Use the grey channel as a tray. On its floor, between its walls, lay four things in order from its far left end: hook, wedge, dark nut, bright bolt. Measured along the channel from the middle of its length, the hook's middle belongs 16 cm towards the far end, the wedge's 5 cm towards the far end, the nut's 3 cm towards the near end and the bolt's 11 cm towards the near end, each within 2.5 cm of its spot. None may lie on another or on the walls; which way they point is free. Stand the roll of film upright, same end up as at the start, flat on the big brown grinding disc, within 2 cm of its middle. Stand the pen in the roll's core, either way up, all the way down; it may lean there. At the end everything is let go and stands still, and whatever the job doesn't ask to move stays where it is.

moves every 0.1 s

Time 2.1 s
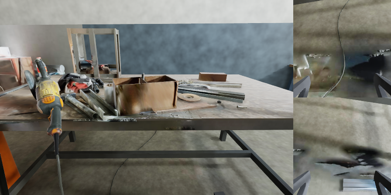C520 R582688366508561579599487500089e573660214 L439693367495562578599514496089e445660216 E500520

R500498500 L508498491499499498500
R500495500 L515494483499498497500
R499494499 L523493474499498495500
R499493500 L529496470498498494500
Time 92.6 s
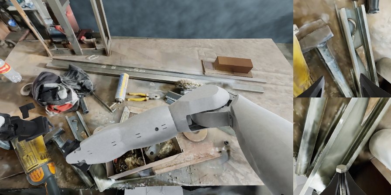C559 R437677279483598511544498590008e548599298 L389659306506596528593484534050e362581188 E500558

R500517492499501497493
R498511495
R497503497
R499503499
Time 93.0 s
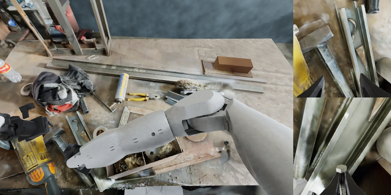C559 R437683277486599510544497590008e546602296 L389659306506596528593484534050e362581188 E500558

R500505500499500499493
R500507500
R500507499e503511492
R499506498e503512492
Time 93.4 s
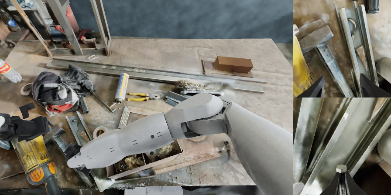C559 R436686277487599510543497590008e545605294 L389659306506596528593484534050e362581188 E500558

R500505497
R502503500
R502500503
R502499503
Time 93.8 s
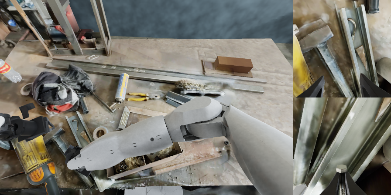C559 R436687276487599509543497590008e545607292 L389659306506596528593484534050e362581188 E500558

R502499502
R502499502
R501499502
hold
R500498501
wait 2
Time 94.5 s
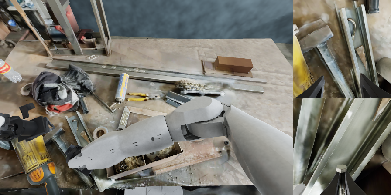C559 R437687276487599509544497590008e546607293 L389659306506596528593484534050e362581188 E500558

hold
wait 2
R499506499
R498512498
R499519499500501500493
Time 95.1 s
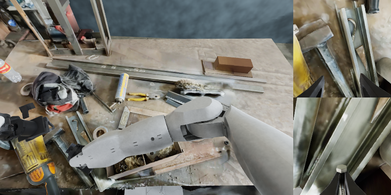C559 R437689278487599510544497590008e546608292 L389659306506596528593484534050e362581188 E500558

R499524494e501521483
R499521492e502522481
R500518491
R501512495
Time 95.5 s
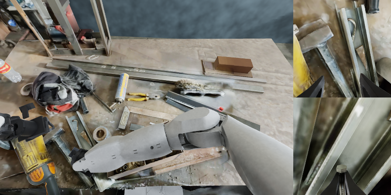C559 R436697276487599508544498590008e546615286 L389659306506596528593484534050e362581188 E500558

R500508501
R500505500e503512489
R499502498e504513488
R501503494499500500514
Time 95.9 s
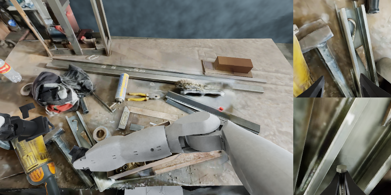C559 R435698277486599509545498589008e547617284 L389659306506596528593484534050e362581188 E500558

R503504494499500500509
R501501498500500500507
hold
R500490499
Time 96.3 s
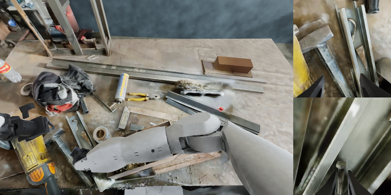C559 R436699277487599509544497590016e547618284 L389659306506596528593484534050e362581188 E500558

R500481499e504498502
R495466499498499502500e503490509
R491458502496498503500
R484451508494495506500
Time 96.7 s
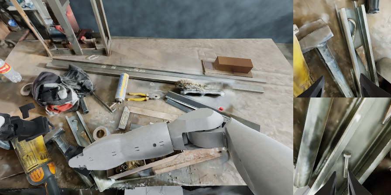C559 R433686275483599504542504591016e548614287 L389659306506596528593484534050e362581188 E500558

R478448514492494509500e497464528
R489455528494501507514e504460531
R500458544498507504515e510460530
R508468548501511502525
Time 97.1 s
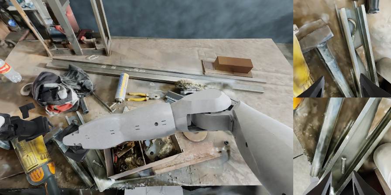C559 R429669286474597497544514589033e549602297 L389659306506596528593484534050e362581188 E500558

R514481542502512500518
R517489533502511499509e514479514
R511494517501506499500e507479513
R512488522503507498523
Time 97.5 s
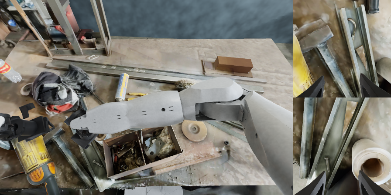C559 R435665297476597503556511582050e555595302 L389659306506596528593484534050e362581188 E500558

R514485527503510497523
R517489525502510497514
R513494519502507498500
R513501510503505496522
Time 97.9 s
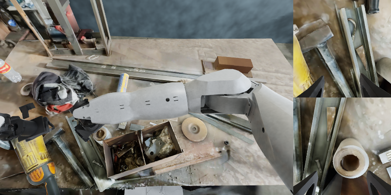C559 R441662305480598508566507575073e557589305 L389659306506596528593484534050e362581188 E500558

R513507502504504494521
R511505499504502495512
R503498499503501497500
R500501500
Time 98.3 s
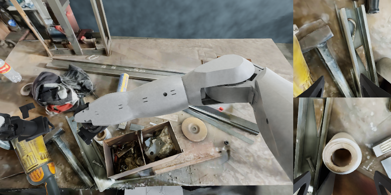C559 R445664305487598512568501573089e555580308 L389659306506596528593484534050e362581188 E500558

R499506501
R498507500
R498508499
R498508498e500515494
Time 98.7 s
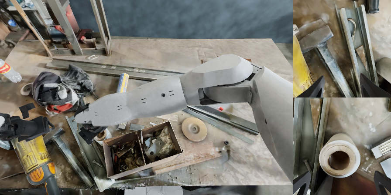C559 R445666306487598513569499573089e554581308 L389659306506596528593484534050e362581188 E500558

R498507497e501515494
R499506495
R501503498
hold
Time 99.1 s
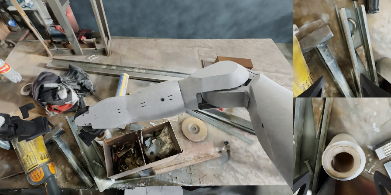C559 R444668305487598512568500573089e554585307 L389659306506596528593484534050e362581188 E500558

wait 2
R500506502
R499513503
R498522504e500529486
R498530501e500541480
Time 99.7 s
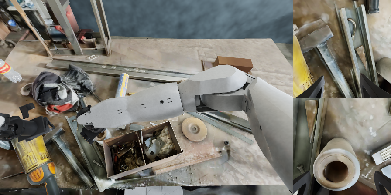C559 R443673309487598514568499573089e554589305 L389659306506596528593484534050e362581188 E500558

R496534496e499544477
R499535496
R499525498
R497515501e497521486
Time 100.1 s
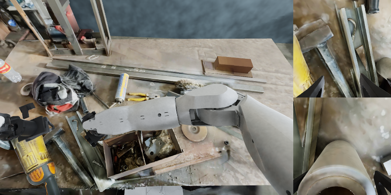C559 R443685309488598512568499573089e553601298 L389659306506596528593484534050e362581188 E500558

R495506501e498520486
R498508495
R502509493
R500503499
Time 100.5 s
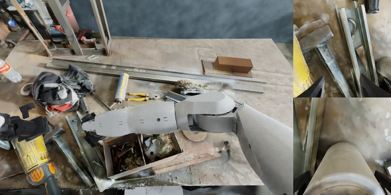C559 R442687308488598512568500573089e553605295 L389659306506596528593484534050e362581188 E500558

R499500500500500500460
R499498499500500500460e500504496
R499498499500500500460e500504496
R498499499500500500460
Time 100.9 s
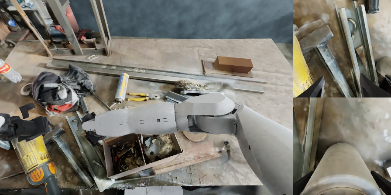C559 R442687308488599512569500573077e553606295 L389659306506596528593484534050e362581188 E500558

R499490500500500500460
R500479500
R496463505500499504490
R491450513501498508490
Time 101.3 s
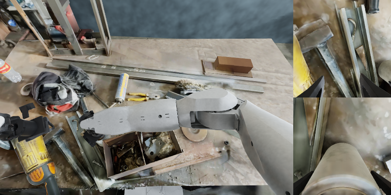C559 R441679307485598510567503574077e555602298 L389659306506596528593484534050e362581188 E500558

R489443520500497511490
R490442520499496512490
R509447520500499511490
R527452520500501509490
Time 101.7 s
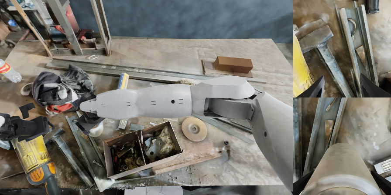C559 R440658313469595508563514576077e563594303 L389659305506596528593484534050e362581188 E500558

R539468516500503505490e547473514
R541480515500504501490e542473512
R537481515502504500490
R520482509501503502490
